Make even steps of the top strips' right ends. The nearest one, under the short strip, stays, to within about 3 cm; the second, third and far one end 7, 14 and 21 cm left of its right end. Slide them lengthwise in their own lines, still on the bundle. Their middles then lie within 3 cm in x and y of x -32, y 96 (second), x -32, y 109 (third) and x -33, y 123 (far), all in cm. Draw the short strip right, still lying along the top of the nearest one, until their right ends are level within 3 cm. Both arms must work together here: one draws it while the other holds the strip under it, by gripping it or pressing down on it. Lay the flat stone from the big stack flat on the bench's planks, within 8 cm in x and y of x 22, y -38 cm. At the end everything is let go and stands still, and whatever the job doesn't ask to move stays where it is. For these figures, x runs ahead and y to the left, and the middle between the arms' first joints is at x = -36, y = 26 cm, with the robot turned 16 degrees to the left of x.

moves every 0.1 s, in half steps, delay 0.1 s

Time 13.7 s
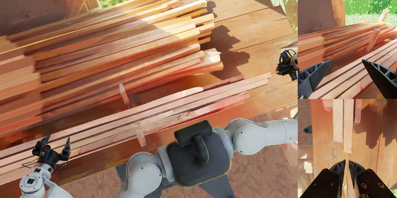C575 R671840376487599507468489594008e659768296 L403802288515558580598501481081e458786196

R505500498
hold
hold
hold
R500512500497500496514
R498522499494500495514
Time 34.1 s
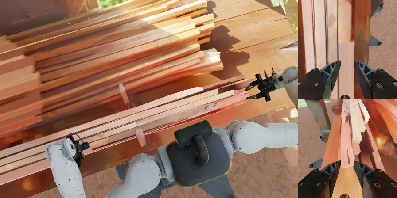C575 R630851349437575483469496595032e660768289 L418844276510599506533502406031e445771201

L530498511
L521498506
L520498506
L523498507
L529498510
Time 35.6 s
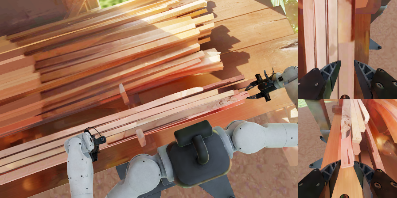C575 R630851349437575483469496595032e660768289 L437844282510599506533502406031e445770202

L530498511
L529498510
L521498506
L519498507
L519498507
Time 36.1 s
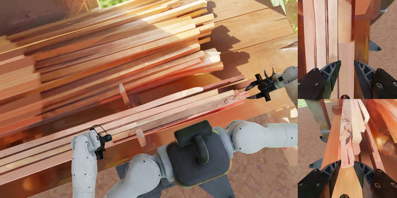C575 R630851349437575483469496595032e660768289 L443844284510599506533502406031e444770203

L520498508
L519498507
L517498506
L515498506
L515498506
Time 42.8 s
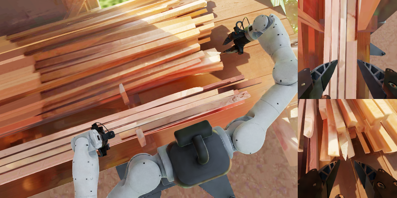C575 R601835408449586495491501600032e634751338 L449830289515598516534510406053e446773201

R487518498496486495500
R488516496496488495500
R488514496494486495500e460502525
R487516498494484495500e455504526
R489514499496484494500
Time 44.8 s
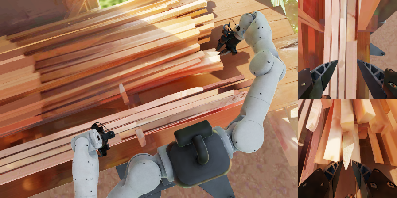C575 R594844406457588479472509596025e617753349 L449830289515598516534510406053e446773201

R496504498
R496504498
R496506498
R497506496
R499504497
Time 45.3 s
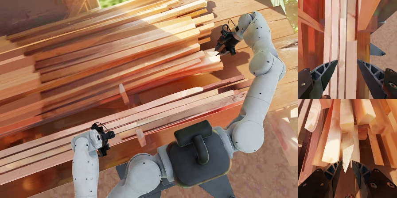C575 R593845406457588480472508596025e616753349 L449830289515598516534510406053e446773201

Re492492503
Re492492503
hold
hold
hold
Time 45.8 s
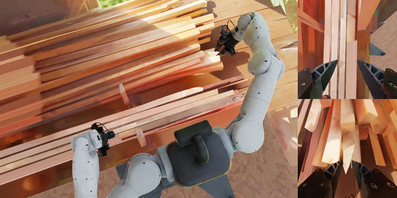C575 R593846406457588479471509595025e615752349 L449830289515598516534510406053e446773201

hold
hold
hold
R500500500500500500482
R498500499500500500482
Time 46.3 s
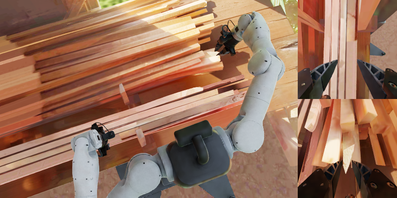C575 R593846406457588479472509595021e615752349 L449830289515598516534510406053e446773201

R498500499500500500490
R499500497500500500490
R501500498500500500490
hold
hold
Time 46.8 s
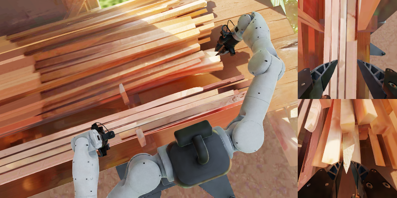C575 R593845406457588479472508596018e616751349 L449830289515598516534510406053e446773201

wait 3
R511476505504504500490
R524450510510508503490
R528432519513512505490
R528430519513512505490
R514456512509506505490
R504482506
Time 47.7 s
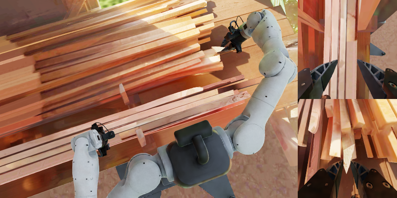C575 R598834408454588489478501598018e622743344 L449830289515598516534510406053e446773201

hold
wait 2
R507496508503504499490e504498497
R528482528509516500490e515492488
R561460552517532502490e532488476
R599440573525548504490e549486462
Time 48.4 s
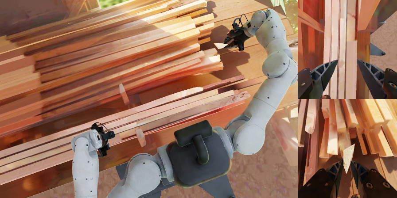C575 R603831412453588497487496599018e626742341 L449830289515598516534510406053e446773201

R635424583531562505490e562488449
R670418580533574506490e572494438
R698420565535582511490e577508429
R721436543534588513490e578522423
R732462513529592517490e574542421
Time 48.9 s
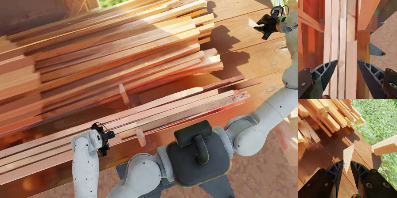C575 R644814431466581548548471583017e641742328 L449830289515598516534510406053e446773201

R724498484523590521490e565560426
R703544458515588523490e552578434
R667588442507582526490e539592446
R615622438499574529490e523600460
R565648439492564529490e507602477
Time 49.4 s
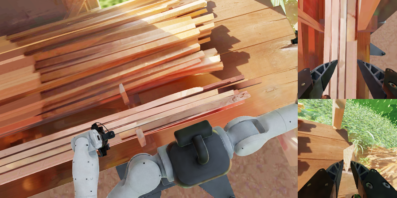C575 R696824422505571570595475519017e654758313 L449830289515598516534510406053e446773201

R509658451487552529490e493598492
R467642472485542528490e481590506
R439630482485530526490e475580514
R422612494485520521490e470568518
R422586498485514517490e471552521
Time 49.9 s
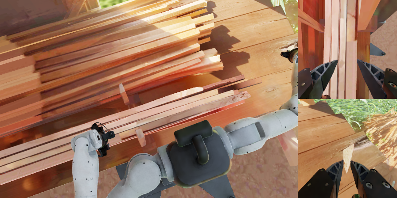C575 R696861410515584553598494481017e652780312 L449830289515598516534510406053e446773201

R435558505489508512490e476536517
R458532508495504506490e485522512
R484512505e493508505
R496502503
hold
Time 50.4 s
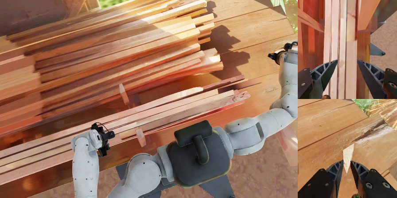C575 R685872410512588546597499475017e647787315 L449830289515598516534510406053e446773201

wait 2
R501502498
R501504498
R501506498
R500508500
R499506502
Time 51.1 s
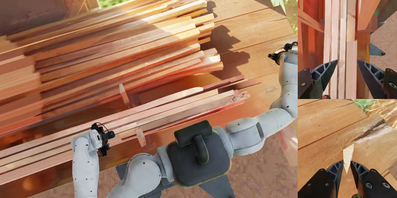C575 R686873410512588546597499475017e647787315 L449830289515598516534510406053e446773201

R497504501
R500504500
R500506500
R499506502
R497506501
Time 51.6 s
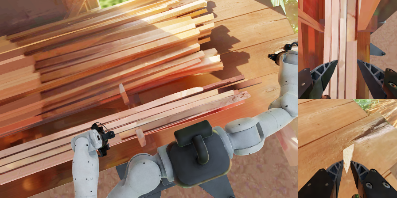C575 R686874410512588545597499475017e647788316 L449830289515598516534510406053e446773201

R497506501
R500506500
R500506500
R499504502
R497506501
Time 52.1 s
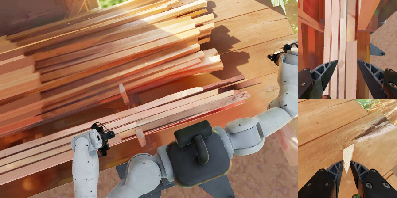C575 R686875410512588546597499475017e646789316 L449830289515598516534510406053e446773201

R499504502
R498506499
R498508499
R500500500
hold
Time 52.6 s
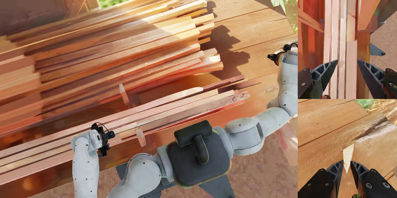C575 R686876411512588546597499475017e645789317 L449830289515598516534510406053e446773201

hold
hold
R500500500500500500526
R500500500500500500526
R500500500500500500517
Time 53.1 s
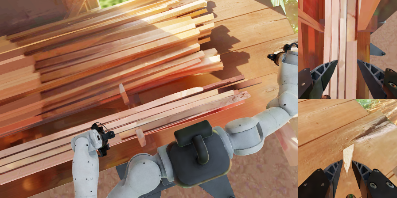C575 R686876411512588546597499475032e645789317 L449830289515598516534510406053e446773201

hold
hold
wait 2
R494460490
R486420479
R495402466498498495500
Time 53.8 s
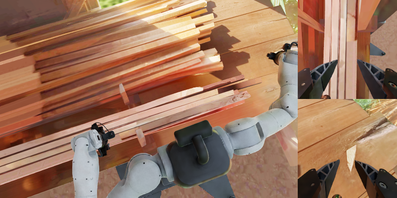C575 R683870411510588547596503474041e648786314 L449830289515598516534510406053e446773201

R498410456495496493500
R505456464493496492500
R502494470490496493500e510458494
R502512479493498496500e502480501
R505508491
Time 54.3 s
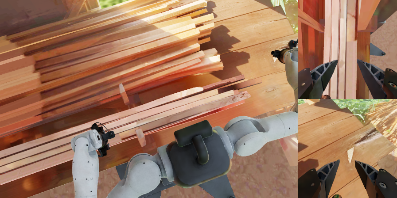C575 R682855406512588547597501475041e656770306 L449830289515598516534510406053e446773201

R502500501
hold
R501496503
hold
hold
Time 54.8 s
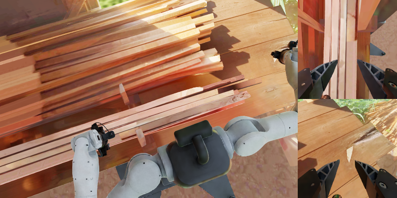C575 R682856406512588546597500475041e657769306 L449830289515598516534510406053e446773201

hold
hold
hold
hold
hold
